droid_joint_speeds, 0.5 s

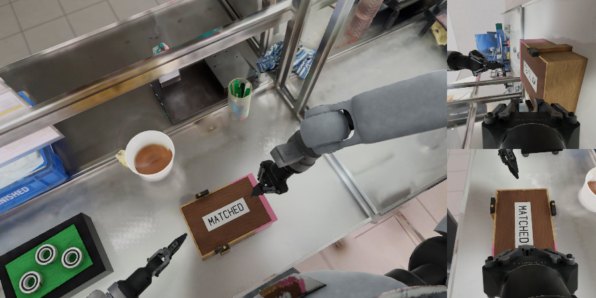R joints 50 39 -112 124 61 -22 -24, 305 -83 154, -2 50 -87, 100 2 0, 0. L joints 110 -22 -22 -111 71 -25 -32, 284 129 128, 37 -90 -22, -1 23 -97, 27. Camera 129 85 988, 37 -17 -91, -42 -91 0

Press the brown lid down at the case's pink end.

[-0.24, 0.05, -0.09, -0.14, -0.15, 0.17, 0.13, 1.00, 0.00, 0.00, 0.00, 0.00, 0.00, 0.00, 0.00, 0.74]
